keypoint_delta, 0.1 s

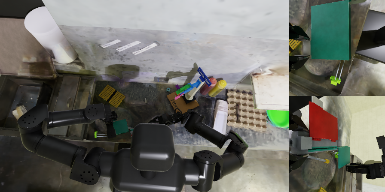R 56 1135 188, -87 42 -27, -26 7 96, 48. L -204 1109 240, -6 100 8, -97 -4 -24, 33. Camera 1284, 1 94 34, 100 -1 0

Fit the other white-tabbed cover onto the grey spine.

R500500500489503543512497458 L505501501534501509469498493
